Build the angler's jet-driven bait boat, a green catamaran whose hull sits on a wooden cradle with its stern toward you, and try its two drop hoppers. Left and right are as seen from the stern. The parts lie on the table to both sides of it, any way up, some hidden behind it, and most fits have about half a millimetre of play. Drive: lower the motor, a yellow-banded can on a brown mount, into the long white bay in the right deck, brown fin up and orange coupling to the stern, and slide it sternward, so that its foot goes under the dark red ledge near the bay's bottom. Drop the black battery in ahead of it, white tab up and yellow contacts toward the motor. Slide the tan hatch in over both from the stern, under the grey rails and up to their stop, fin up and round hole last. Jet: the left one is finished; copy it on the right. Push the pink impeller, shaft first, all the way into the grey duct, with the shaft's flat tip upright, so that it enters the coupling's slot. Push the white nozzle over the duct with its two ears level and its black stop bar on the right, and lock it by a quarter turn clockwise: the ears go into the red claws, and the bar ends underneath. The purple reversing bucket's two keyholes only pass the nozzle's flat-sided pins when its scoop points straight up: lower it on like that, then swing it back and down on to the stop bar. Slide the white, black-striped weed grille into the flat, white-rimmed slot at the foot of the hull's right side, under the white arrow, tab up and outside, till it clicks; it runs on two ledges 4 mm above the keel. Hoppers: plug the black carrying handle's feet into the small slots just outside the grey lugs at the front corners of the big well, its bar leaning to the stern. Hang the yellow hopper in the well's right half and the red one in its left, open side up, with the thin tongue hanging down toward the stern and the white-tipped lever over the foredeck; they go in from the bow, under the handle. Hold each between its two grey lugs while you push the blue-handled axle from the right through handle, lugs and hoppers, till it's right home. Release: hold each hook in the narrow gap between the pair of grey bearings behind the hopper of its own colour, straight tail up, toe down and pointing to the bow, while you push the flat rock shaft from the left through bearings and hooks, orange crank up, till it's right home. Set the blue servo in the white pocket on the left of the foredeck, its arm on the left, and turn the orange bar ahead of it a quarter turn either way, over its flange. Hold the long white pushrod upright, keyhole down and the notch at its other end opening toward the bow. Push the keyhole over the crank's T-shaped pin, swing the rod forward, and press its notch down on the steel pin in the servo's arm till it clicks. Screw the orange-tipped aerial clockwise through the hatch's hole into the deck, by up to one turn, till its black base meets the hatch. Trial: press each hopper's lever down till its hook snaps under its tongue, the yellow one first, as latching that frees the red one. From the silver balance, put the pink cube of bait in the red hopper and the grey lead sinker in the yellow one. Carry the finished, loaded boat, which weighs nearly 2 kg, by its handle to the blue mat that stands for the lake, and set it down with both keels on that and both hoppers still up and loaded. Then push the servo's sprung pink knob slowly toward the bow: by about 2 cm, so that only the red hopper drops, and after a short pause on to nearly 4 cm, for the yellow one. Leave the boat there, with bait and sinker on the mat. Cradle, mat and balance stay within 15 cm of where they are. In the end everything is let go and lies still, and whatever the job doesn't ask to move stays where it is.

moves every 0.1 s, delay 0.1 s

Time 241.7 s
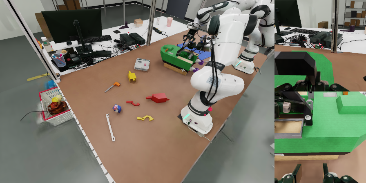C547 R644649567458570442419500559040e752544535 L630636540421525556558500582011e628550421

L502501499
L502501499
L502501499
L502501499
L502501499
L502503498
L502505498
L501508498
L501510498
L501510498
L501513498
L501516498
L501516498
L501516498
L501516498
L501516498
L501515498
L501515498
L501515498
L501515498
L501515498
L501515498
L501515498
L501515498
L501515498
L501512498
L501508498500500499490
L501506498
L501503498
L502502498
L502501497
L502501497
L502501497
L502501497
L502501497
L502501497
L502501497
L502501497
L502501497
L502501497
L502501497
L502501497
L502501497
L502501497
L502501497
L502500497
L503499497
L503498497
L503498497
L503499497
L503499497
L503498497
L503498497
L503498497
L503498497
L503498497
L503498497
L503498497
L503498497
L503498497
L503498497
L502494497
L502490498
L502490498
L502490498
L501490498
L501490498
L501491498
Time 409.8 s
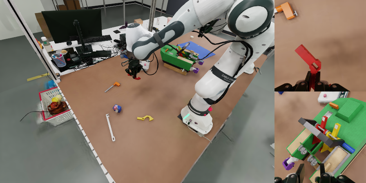C547 R656610533446575462484535592030e800521539 L502645416507600504587492549010e593522366

R518482487492518495500 L519469527501518494490
R518480487491519495500 L522469530501519494490
R518483490492518495500 L520473526501517494490
R518483490491519495500 L522473527502518494490
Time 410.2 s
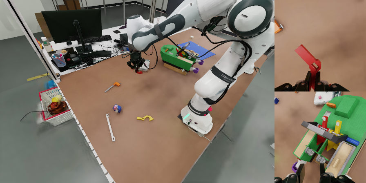C547 R659604528444575465500542591030e807520539 L507637425511599504594488532010e594522367

R518483490491520495500 L524474528502519493490
R517486492492518496500 L521477523502517494490
R517485491491518496500 L523477524502518494490
R517485491490520496500 L525478526502519494490
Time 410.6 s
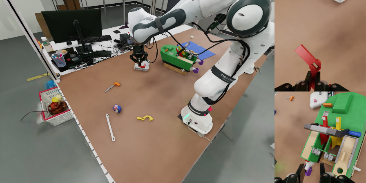C547 R662599524441575469516548586030e813520539 L512630434516599505598483514010e595522368

R515488494492517496500 L522481521501516494490
R515487493491519496500 L523481523502517494490
R515487492490520496500 L525482524502519494490
R513490494492518497500 L520486519502516495490
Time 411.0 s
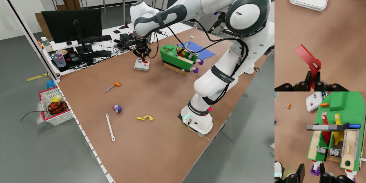C547 R665594521439574472531555578030e819521537 L519625443521598506598479495010e596522369

R513490494491518497500 L522486521502517495490
R513490494490520497500 L525486524502518494490
R511492496492517497500 L521488519501515495490
R510492495491519497500 L523488521502517495490
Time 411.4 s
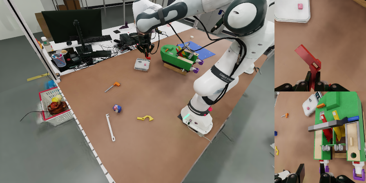C547 R668590517436573476544561566030e824521534 L526621451526596507594476477010e596522370

R510492495490521497500 L526487523503519495490
R508494497491518497500 L522489517502516495490
R508495497491518498500 L524489519503516495490
R506495497489520498500 L527489521504518495490
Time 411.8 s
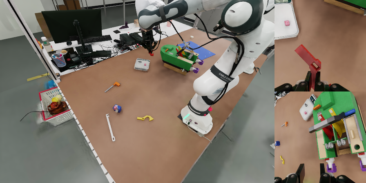C547 R669586513434572480555565553030e827522530 L533617459531595508588475459010e596522373

R505498499491517498500 L522491517503515496490
R504500498490519498500 L526491519503516496490
R502501498489520498500 L529490520504518495490
R501502500491518499500 L524492516503515496490
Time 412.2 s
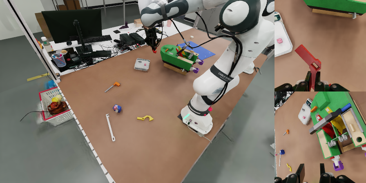C547 R670585511432571484563569537030e829523526 L541615467535593509579476443010e597522374

R497506500490518499500 L526492517503516496490
R494509501489520499500 L529492519504518495490
R494510502490517499500 L524493515503515496490
R495508503493512499500 L527493517504516496490
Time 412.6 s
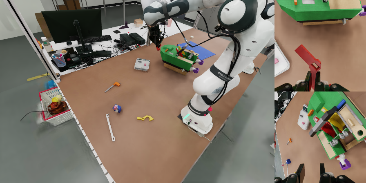C547 R669585509429570489567571520030e829524523 L549612474540591509567478429010e597523376

R496506504495508499500 L530493519505518496490
R497504505496505499500 L526494514504515496490
R497504504497504499500 L528494516505516496490
R497504504497504499500 L531494517506517496490
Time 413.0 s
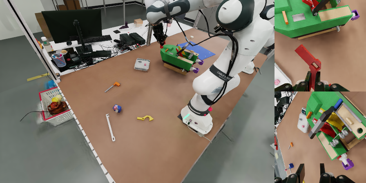C547 R669586509429570490568572514030e829524521 L558610480544589510554482418010e597523379

R497504503498503499500 L526495513504515496490
R498503501 L530495514505515496490
L532495516506517496490
L528496513505514497490
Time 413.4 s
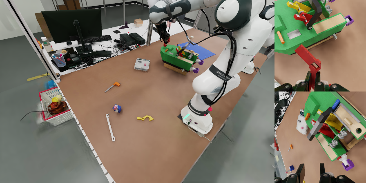C547 R668587510429570491569571511030e828524520 L567609487549587510539489409010e598523380

L531496514506515497490
L534496516507516497490
L529497513506514497490
L531498515506515497490
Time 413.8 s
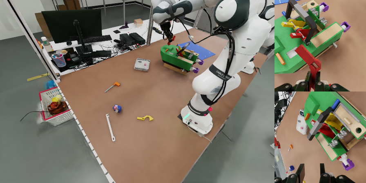C547 R668588510429570491569571510030e828523520 L577607492553584511524497403010e599524382

L533498516508516497490
L529499514507514498490
L533499514507514498490
L535499516508514498490
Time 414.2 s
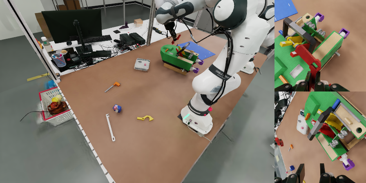C547 R668587510429570491569571510030e828523520 L588606497558581510509506401010e600524384

L531500515508513498490
L534501516509513499490
L536501516510513499490
L534501515509512499490
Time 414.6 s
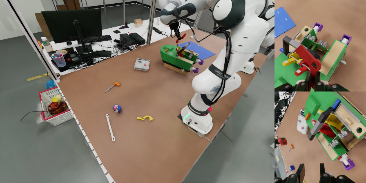C547 R668587510429570491569571510030e828523520 L599605502562578510495516401010e601525386

L537502514509512498490
L538503513510513498490
L538503512510512498490
L540503511510512499490
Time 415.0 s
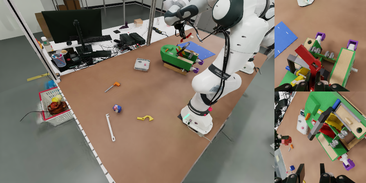C547 R668587510429570491569571510030e828523520 L610605506565575510484526405010e603525387

L542504510510512499490
L544504509511512499490
L530505505507508500490
L531505502506507500490
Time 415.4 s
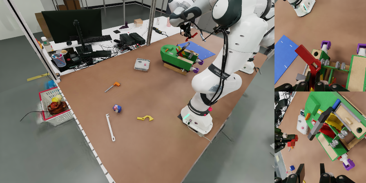C547 R668587510429570491569571510030e828523520 L625604511568572510471539413010e605525389

L533505501507507499490
L537504501508507499490
L531505500506506500490
L528505497503503501490
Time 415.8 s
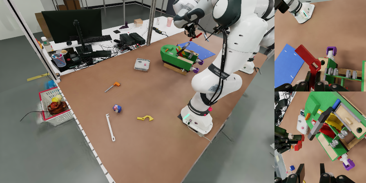C547 R668587510429570491569571510030e828523520 L635604513571570510465547419010e606525389

L523504496
L521504496
L518503495
L515503494
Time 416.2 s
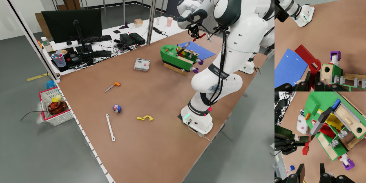C547 R668587510429570491569571510030e828523520 L643604513571570510463549421010e608525390

L512502494
L510502494
L509501493498498501490
L509501493498498501490
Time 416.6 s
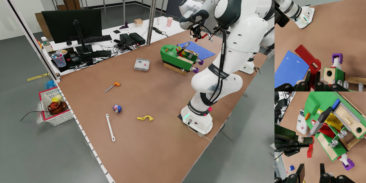C547 R668587510429570491569571510030e828523520 L648605513571569510462550422010e609525390

L509501493497497501490
L507501493497497501490
L504501494497497501490
L501501494497497502490
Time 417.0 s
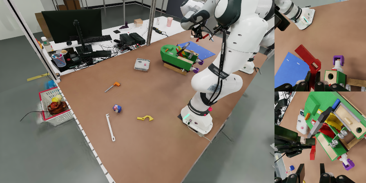C547 R668587510429570491569571510030e828523520 L650605513572569510462551423010e609525390

L500501494497497502490
L500501494497497502490
L500501494497497502490
L499501494498497502490
